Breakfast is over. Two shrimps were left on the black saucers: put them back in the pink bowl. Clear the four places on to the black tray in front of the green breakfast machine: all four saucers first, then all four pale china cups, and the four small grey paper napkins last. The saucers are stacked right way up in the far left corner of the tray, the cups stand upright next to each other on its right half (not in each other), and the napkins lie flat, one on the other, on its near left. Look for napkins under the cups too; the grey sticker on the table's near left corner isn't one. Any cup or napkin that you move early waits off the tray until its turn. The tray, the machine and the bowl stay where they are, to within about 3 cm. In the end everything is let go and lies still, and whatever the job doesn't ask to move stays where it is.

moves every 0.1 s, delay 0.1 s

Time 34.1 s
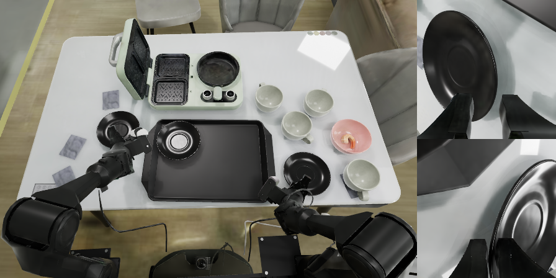C564 R566710306535577553544437564005 L424701341476577559532563429020

R499465499
R489452506501497499496
R479444511502493499497
R458446519505484500497
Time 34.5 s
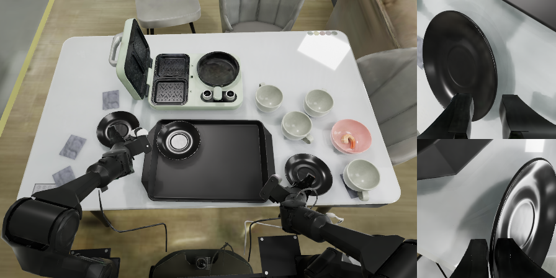C564 R564701305534579551545439565004 L424701341476577559532563429020

R440453525507478502497
R426466530508474502497
R420474532508471502497
R417481532507470501497
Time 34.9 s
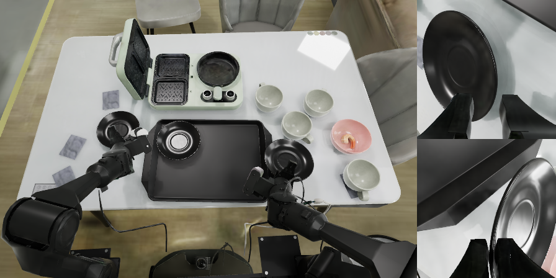C564 R547690311522578559532438571004 L424701341476577559532563429020

R414481533507469501497
R411478533508468502497
R410476532509468503497
R410474531509467504497
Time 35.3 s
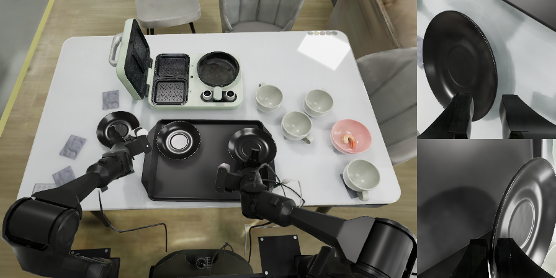C564 R523690319505577564510436576004 L424701341476577559532563429020

R409472530509467504497
R408468530510467505497
R407463528510467507497
R418473524509471506497
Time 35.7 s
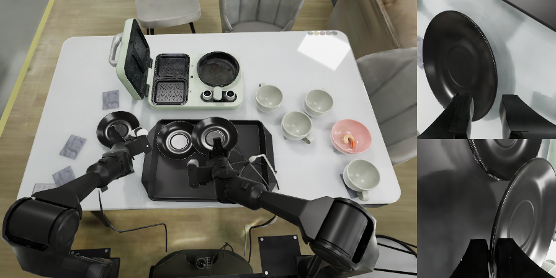C564 R501691328490576564488435575004 L424701341476577559532563429020

R429483521508475505497
R450490514506483505497
R464491509505488506497
R473478506506492509497
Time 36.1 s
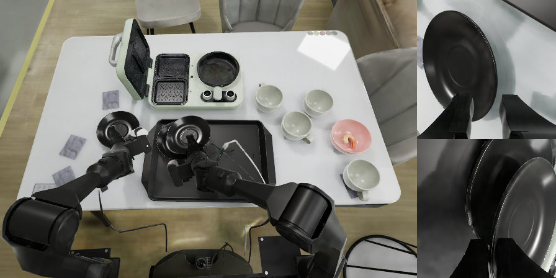C564 R483698333479577561467436569004 L424701341476577559532563429020

R476465506507494511497
R478462505506495512497
R479462503506495511497
R479462503506495511497
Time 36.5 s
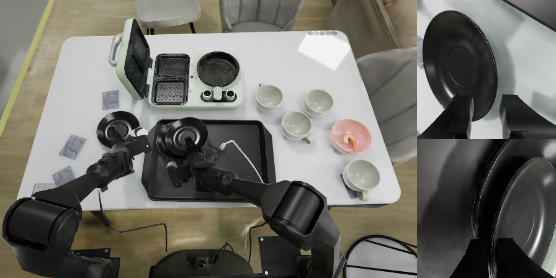C564 R482702334478577560464437569004 L424701341476577559532563429020

R480462503505495511497
R482465503505496510497
R487470503505497507497
R492479501503498505497
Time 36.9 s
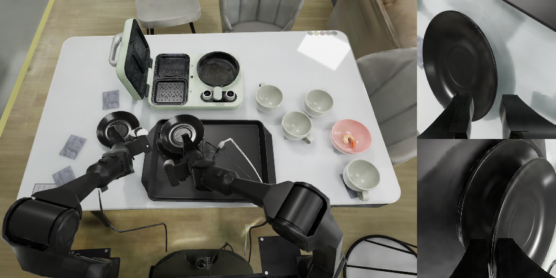C564 R478697335472574561467433566004 L424701341476577559532563429020

R497490501
R499497500
hold
hold
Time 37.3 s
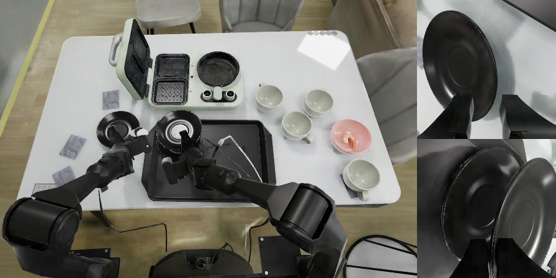C564 R477693335469572562469430565004 L424701341476577559532563429020

hold
R498504499 L499502504501501500500
R495507498501500500497 L498505509502502500500
R495513498 L497513512
R495520497 L497519513501500499500
R497524497499500498497 L497520511
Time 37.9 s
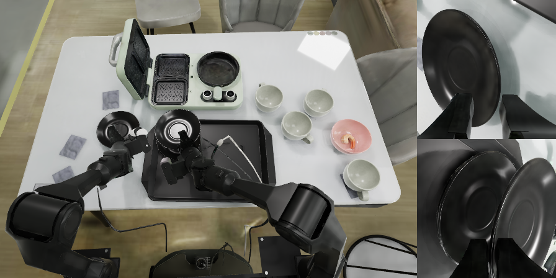C564 R475693335468570564469429563004 L423704343476577560530564430020

R501526497498500497497 L497518508499499499500
R503523498498501497497 L497513506
R504520498498502498497 L497509506
R504515499499502498497 L497503504
